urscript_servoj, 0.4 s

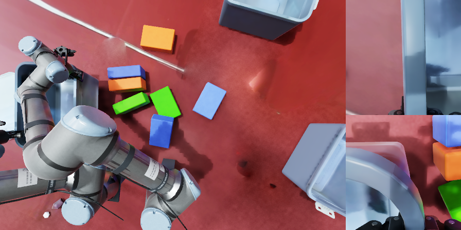R joints -38 -150 -61 -68 101 47, 531 401 308, -24 -2 -97, 7 -100 0, 16. L joints -3 -129 -110 -30 85 82, 193 713 305, 9 1 -100, 7 -100 0, 16. Camera 428 -198 1190, -4 5 -100, 11 -99 -6
servoj([-0.6596, -2.6251, -1.0640, -1.1904, 1.7544, 0.8190]) # right
rq_move(207) # right
servoj([-0.0610, -2.2516, -1.9143, -0.5316, 1.4815, 1.4313]) # left
rq_move(208) # left

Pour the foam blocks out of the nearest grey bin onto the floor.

servoj([-0.6595, -2.6738, -1.0622, -1.1392, 1.7536, 0.8189]) # right
rq_move(255) # right
servoj([-0.0606, -2.3267, -1.9099, -0.4624, 1.4816, 1.4318]) # left
rq_move(255) # left
